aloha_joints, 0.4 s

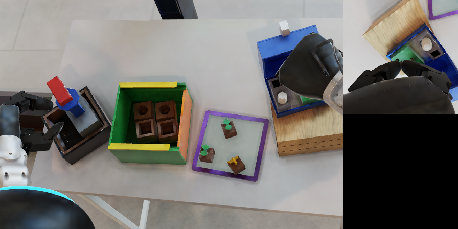R joints -61 -61 63 41 -49 -38 -20, 380 -215 129, 22 -12 -97, 40 91 -2, 2, tips -19 85 124, -17 92 119, -51 43 53. L joints -12 19 11 -1 22 42 -4, 336 242 94, 55 -61 -57, 78 63 7, 35, tips 20 58 127, 16 95 125, 47 33 51. Camera 1 -199 854, 40 25 -88, 12 -97 -23
[-0.217, 0.325, 0.199, -0.017, 0.388, 0.727, -0.074, 0.36, 0.020, 0.058, 0.127, 0.016, 0.095, 0.125, 0.047, 0.033, 0.051, -1.065, -1.072, 1.094, 0.711, -0.853, -0.659, -0.354, 0.02, -0.019, 0.085, 0.124, -0.017, 0.092, 0.119, -0.051, 0.043, 0.053]

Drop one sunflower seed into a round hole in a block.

[-0.217, 0.325, 0.199, -0.017, 0.388, 0.727, -0.074, 0.42, 0.020, 0.058, 0.127, 0.016, 0.095, 0.125, 0.047, 0.033, 0.051, -1.149, -0.988, 1.056, 0.660, -0.597, -0.696, -0.011, 0.00, -0.019, 0.085, 0.124, -0.017, 0.092, 0.119, -0.051, 0.043, 0.053]
